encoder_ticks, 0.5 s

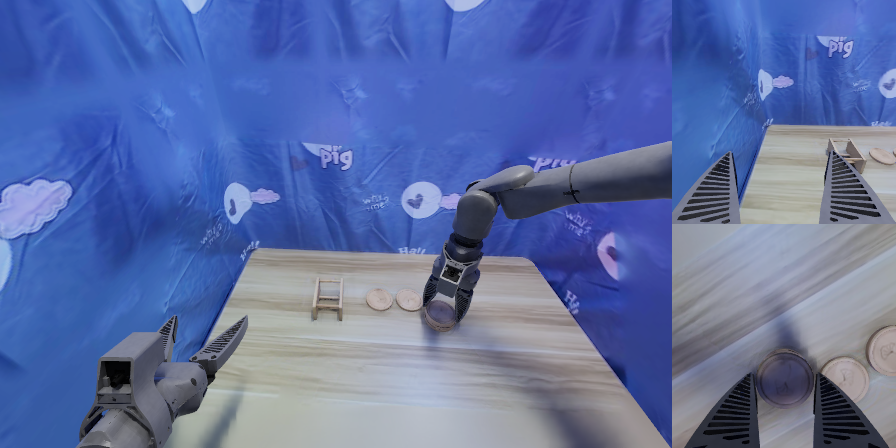R joints 51 -47 -132 -88 -1 16 55, 508 -259 47, 0 0 -100, 57 82 0, 78. L joints 128 -3 -8 -164 -5 16 -6, 350 258 226, 94 0 -35, 0 -100 -1, 119. Base. Camera 50 26 660, 81 0 -58, 0 -100 0
2630,1511,544,1044,2037,2235,2675,78,3500,2008,1957,187,1996,2232,1980,119,0,0,2048

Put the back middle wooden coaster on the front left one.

2642,1496,544,1011,2077,2165,2698,97,3500,2008,1957,187,1996,2232,1980,119,0,0,2048
